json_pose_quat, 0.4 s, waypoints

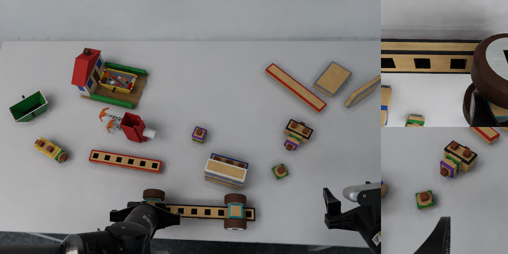R 169 -276 169, 76 11 -64, 15 -99 1, 77. L 154 129 73, 46 -1 -89, 4 100 1, 31. Camera 1 -6 849, 41 6 -91, 1 -100 -6
{"right": {"position": [0.169, -0.276, 0.169], "rotation": [0.026, -0.902, -0.070, -0.426], "gripper": 0.077}, "left": {"position": [0.154, 0.129, 0.073], "rotation": [0.238, 0.020, 0.971, -0.002], "gripper": 0.031}}

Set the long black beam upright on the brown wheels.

{"right": {"position": [0.169, -0.275, 0.169]}, "left": {"position": [0.154, 0.131, 0.069], "rotation": [0.240, 0.021, 0.971, -0.003], "gripper": 0.000}}
